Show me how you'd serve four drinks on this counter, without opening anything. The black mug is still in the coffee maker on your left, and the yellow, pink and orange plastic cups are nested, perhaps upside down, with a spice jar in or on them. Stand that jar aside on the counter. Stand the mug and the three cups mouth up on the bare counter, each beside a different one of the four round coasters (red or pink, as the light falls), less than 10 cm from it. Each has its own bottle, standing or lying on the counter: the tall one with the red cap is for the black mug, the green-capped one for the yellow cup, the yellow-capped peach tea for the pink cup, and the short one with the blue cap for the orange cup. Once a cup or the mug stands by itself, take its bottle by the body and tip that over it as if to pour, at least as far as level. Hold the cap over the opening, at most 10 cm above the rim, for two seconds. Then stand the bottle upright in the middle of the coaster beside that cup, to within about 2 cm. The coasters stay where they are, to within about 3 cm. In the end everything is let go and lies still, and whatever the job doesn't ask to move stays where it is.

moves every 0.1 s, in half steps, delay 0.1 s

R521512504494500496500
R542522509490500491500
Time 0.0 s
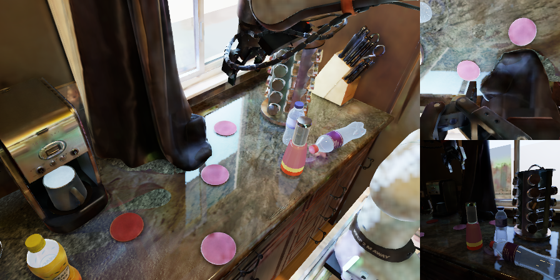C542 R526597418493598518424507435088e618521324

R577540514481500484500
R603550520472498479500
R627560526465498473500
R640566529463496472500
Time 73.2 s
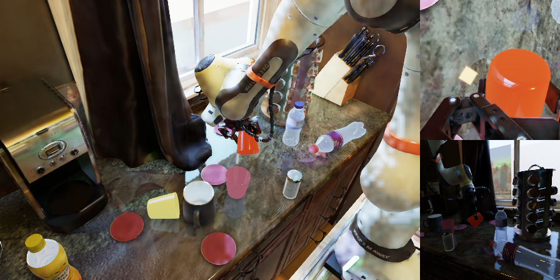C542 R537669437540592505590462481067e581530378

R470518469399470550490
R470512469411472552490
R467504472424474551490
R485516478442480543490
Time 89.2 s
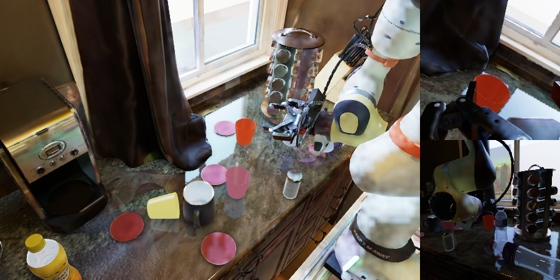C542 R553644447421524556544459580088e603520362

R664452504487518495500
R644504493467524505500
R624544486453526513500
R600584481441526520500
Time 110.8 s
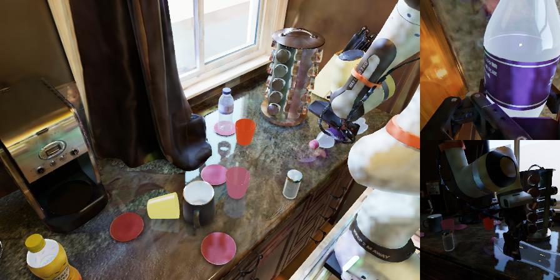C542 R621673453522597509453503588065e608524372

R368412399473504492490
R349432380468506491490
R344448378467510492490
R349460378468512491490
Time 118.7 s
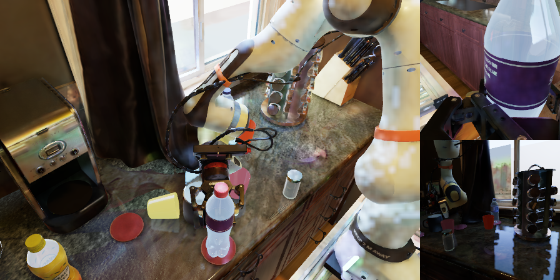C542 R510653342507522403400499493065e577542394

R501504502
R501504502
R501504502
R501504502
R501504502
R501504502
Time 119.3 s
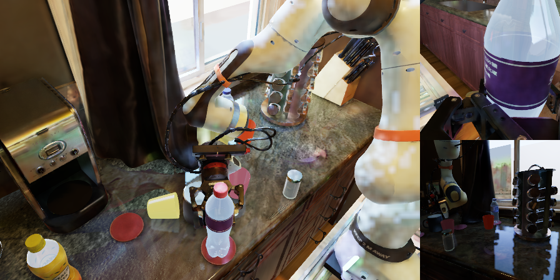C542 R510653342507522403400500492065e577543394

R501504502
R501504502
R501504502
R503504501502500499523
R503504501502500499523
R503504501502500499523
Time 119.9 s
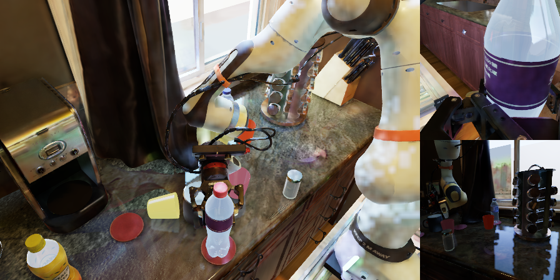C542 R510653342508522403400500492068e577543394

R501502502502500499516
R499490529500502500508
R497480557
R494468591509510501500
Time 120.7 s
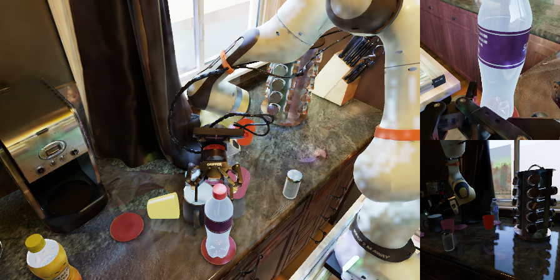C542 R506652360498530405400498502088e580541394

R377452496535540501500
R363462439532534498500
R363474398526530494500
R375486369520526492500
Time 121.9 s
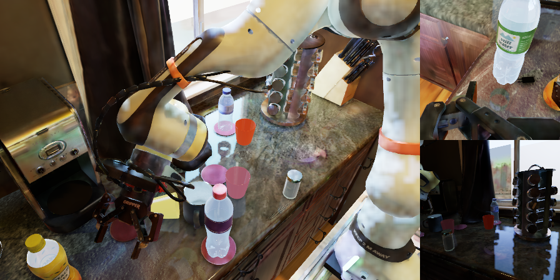C542 R452646318467558425408497539088e564534370

R449498439496518495500
R466498469494514496500
R480498489495512498500
R489496500495508498500
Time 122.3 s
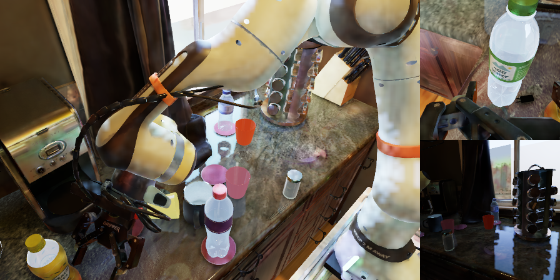C542 R445646308464559428410499543088e559537367

R494496502495508498500
R498494501495506498500
R500496500496506500500
R500496500
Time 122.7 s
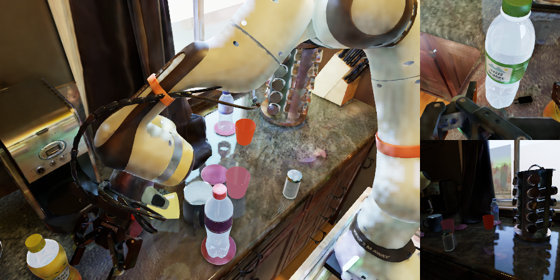C542 R444646308463558427411500545088e558537368

R503496501
R504498500
R504500500
R506502500
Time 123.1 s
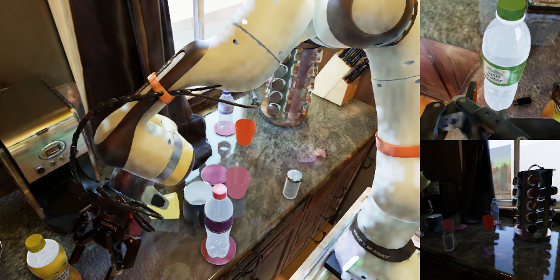C542 R443645308462557427412501547088e558537368

R506504500
R506504500
R504502500
hold
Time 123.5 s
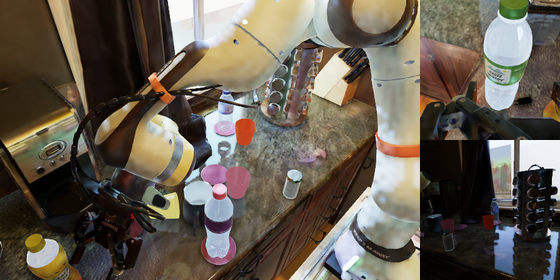C542 R444646308462557427412500547088e558537368

hold
hold
hold
R492514480
R485530459
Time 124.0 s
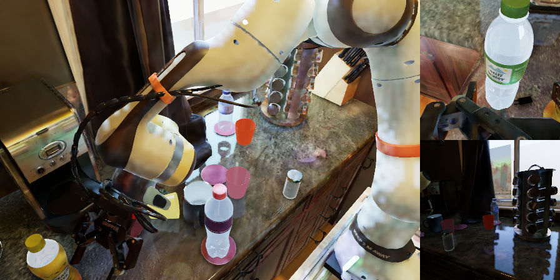C542 R444646308462557427412500547088e557538368

R473550433
R461564415
R453558422
R451550438
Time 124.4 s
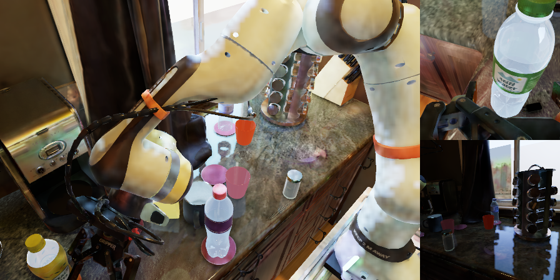C542 R443653297463558428411500546088e552542368

R456538462
R461528479
R470520491
R476514495
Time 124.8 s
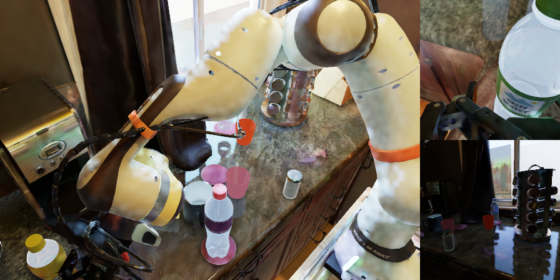C542 R440656293462557427411500546088e547547368

R480510498
R482508499
R482508499
R484508498
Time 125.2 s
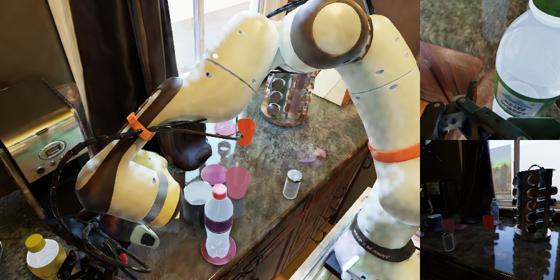C542 R439657292462557427411500547088e546549368

R486508497
R490506497
R494504500
hold
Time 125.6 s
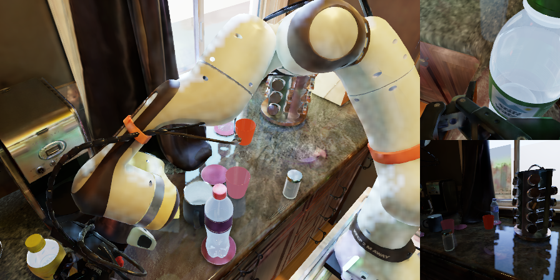C542 R437658292462557428412500547088e545549367

hold
hold
R504498500
R504498500
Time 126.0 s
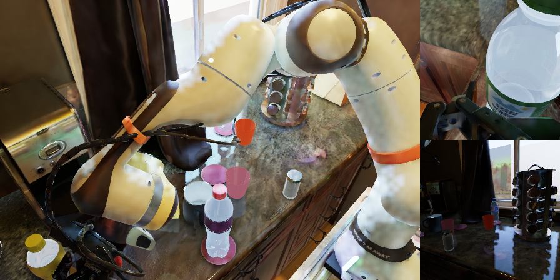C542 R436658292461557428412500547088e545550367

R504498500
R504498500
R504498500
R504498500
R504498500
R504498500499498498460
R504498498499498498460
R504498500499498498460
R504498500499500498460
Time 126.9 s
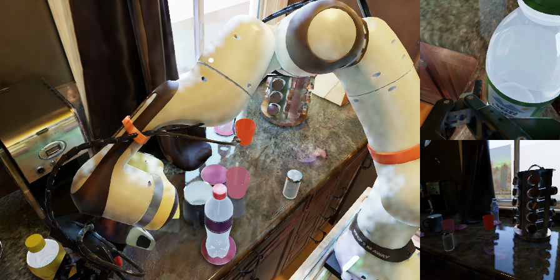C542 R436658292462557428412500547066e545550367

R504498500499500498460
R504500500501500497460
R504470498501498497460
R506442498501496497460
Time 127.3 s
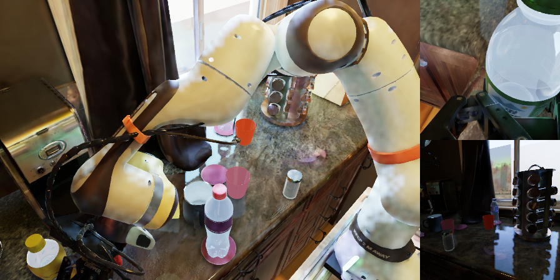C542 R436658292462557427411500547057e545549367

R504402500499498498460
R502366504
R508364525504504500490
R517376547507506501490
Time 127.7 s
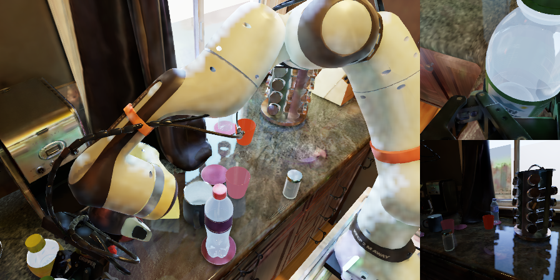C542 R436649292464557426411502545057e549544365

R537410586504516490490
R556438620500526478490
R562470626481542458490
R564488619466554443490
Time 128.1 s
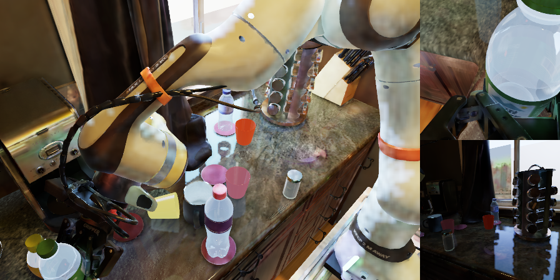C542 R440638304462560430416508553057e560534362

R562498600447566429490
R556500585436572422490
R552500574431574420490
R546498570429574421490
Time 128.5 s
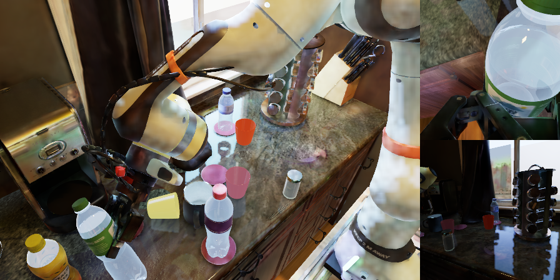C542 R451642322462558428447551568057e567530365

R542496567427574422490
R540496566425574423490
R540496566423572423490
R540496566423572423490
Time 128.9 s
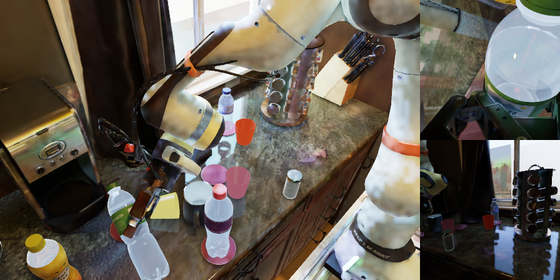C542 R462647335456547423510587548057e570530370

R532494558427564433490
R526494552432558439490
R513488538447544455490
R504486526459534467490e505498502
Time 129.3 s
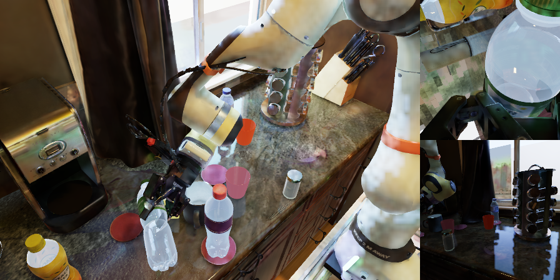C542 R469650343449539423548587513057e573531373

R490480513474522485490
R482478503485514495490
R477476496492508501490
R476476495495504504490
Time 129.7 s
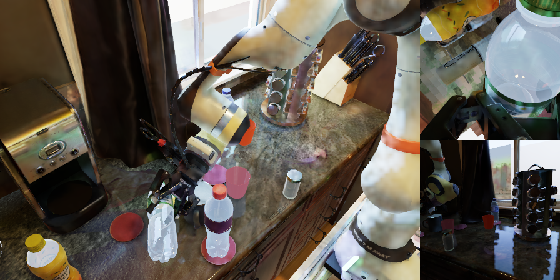C542 R472651346446536424559580496057e574531374

R476476495496504506490
R475476497497504508490
R478478500499504507490
R484482504500502506490
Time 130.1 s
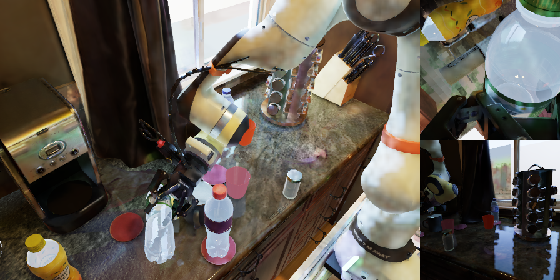C542 R470650345445534424559580493057e573531374

R491488504
R497494503
hold
hold
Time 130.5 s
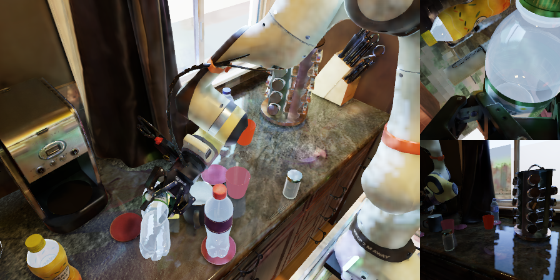C542 R468648346444533424557582493057e574530373

R502504499
R502504499
R502504499
R502504499
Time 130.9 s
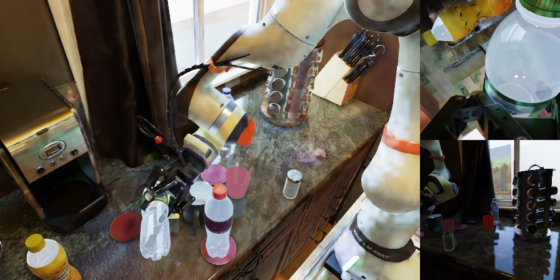C542 R468648346444533424557582494057e574530373

R502504499
R501504497
R501504497
R501504497
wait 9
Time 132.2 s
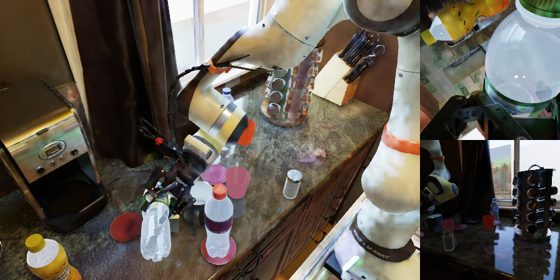C542 R469648345444533424557582494057e573531373

hold
hold
hold
hold
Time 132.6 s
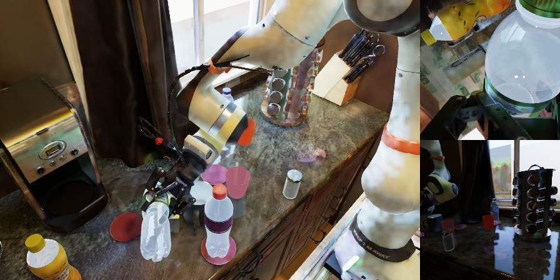C542 R469648345444533424557582494057e573531373

hold
hold
hold
hold
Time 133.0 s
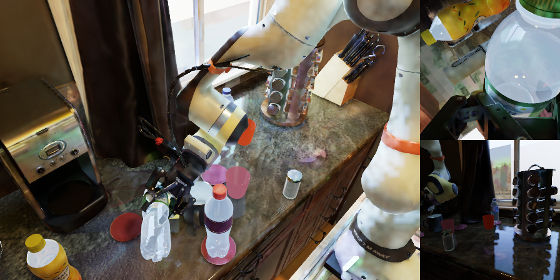C542 R469648345444533424557582494057e573531373

hold
hold
hold
hold
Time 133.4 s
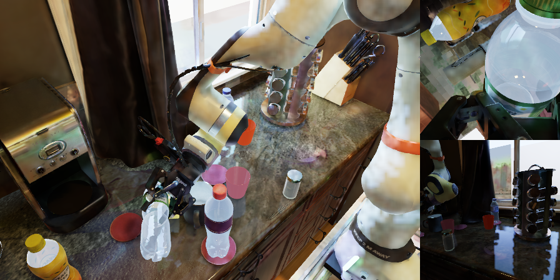C542 R469648345444533424557582494057e573531373

hold
hold
hold
R493498505513494512490
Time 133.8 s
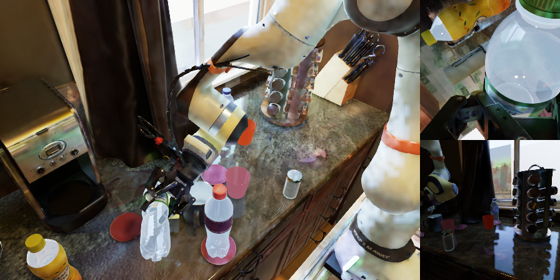C542 R469648345444533424557582494057e573531373

R484496509528486525490
R472492516548476543490
R464490517562466557490
R457488517575458567490
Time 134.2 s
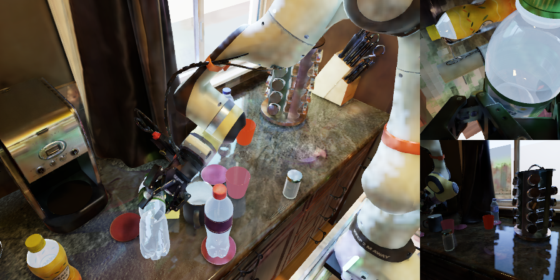C542 R465647348443536426540591514057e573531373

R453486517583450572490
R452486520587446575490
R450486520587444577490
R451488522587442575490
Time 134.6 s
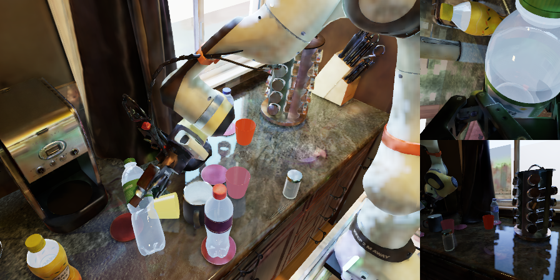C542 R457645352444545430496582557057e572531372

R449492523589442574490
R447496524588440572490
R444500523585438571490
R444508523574442560490
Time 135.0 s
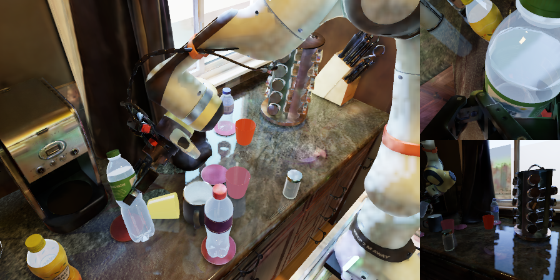C542 R449643355444553436450540577057e570531371

R446516522562448552490
R452540520545460540490
R456560518530468531490
R470572512517480515490
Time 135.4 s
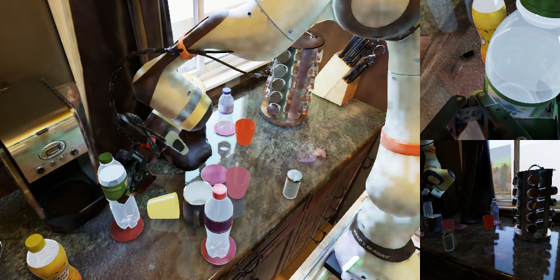C542 R443646358445557439428505569057e566534373

R480576508507488506490
R487562505504492500490
R491546504504492500490
R491526504504494500490
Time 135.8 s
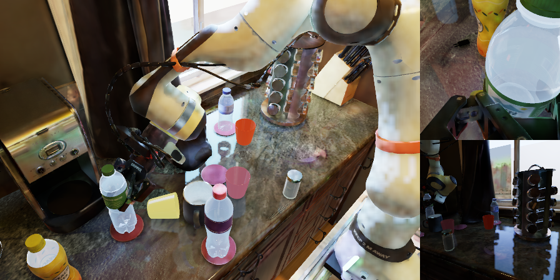C542 R442654358446556438425502566057e562540379

R493512505504496500490
R495506504
R497504503506496498490
R499504503506496498490
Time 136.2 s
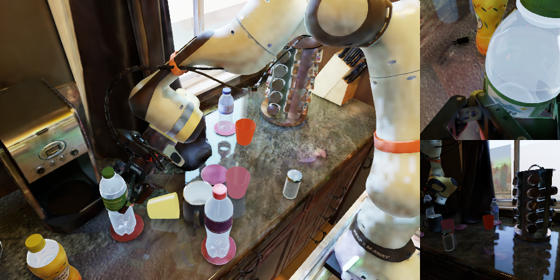C542 R441656359446556437425501566057e561542380

R499506503
R499506503
R501504502
hold
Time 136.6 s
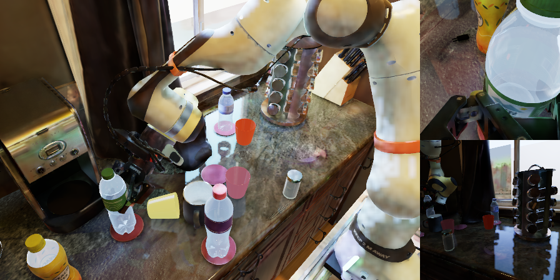C542 R441656359447557437423499564057e561542380

hold
hold
hold
hold
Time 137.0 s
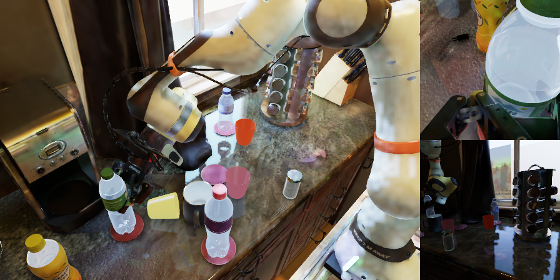C542 R441656359448558437423500564057e561542380

hold
hold
R502502499500500500530
R502502499500500500530
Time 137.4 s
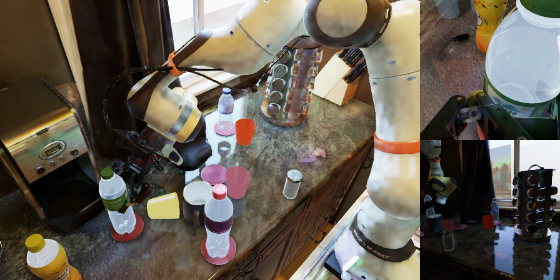C542 R441656359448558437423500564057e561542380

R502502499500500500530
R502502499500500500523
R519488516499500498515
R536470535499500498506
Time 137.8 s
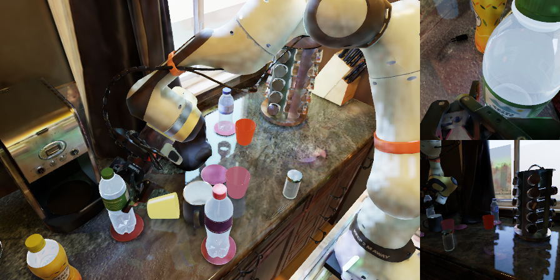C542 R440656359447558438424500565085e561541380

R555444555504500498500
R572424566508500499500
R568400546516500502500
R557384518523500504500
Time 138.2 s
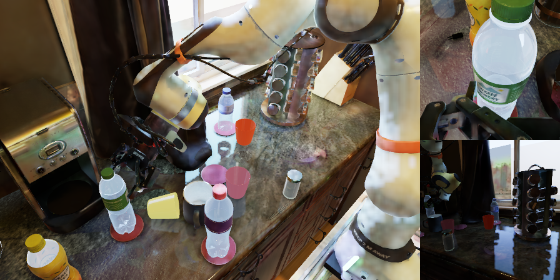C542 R444647369445559440425497566087e567536376

R525374470528500510500
R500372435532502515500
R480398404527506517500
R470430389523512519500
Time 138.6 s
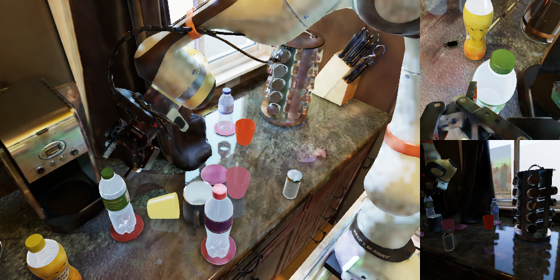C542 R442629366441562448425484565087e574528366

R471482367511518515500
R473522354505520511500
R478564358495526504500
R478590366488530498500
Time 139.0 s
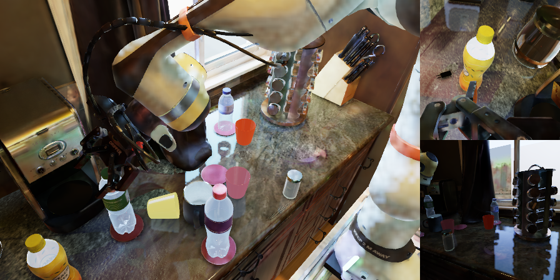C542 R435622341431558458435476572087e573525356

R478612399479536491500
R469622430475540486500
R466622469472542485500
R465620493474542485500
